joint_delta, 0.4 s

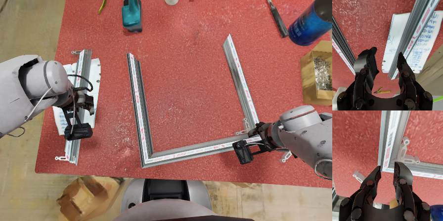R joints 76 -85 -105 -130 -37 -21 -14, 279 -325 70, 0 -1 -100, 95 33 0, 25. L joints -62 -62 73 -103 109 -25 47, 400 271 120, -1 0 -100, -13 99 1, 38. Camera 234 -2 753, 22 -1 -97, -4 -100 0

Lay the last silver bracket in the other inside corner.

R526551385472281580453511 L500500500500500500500501
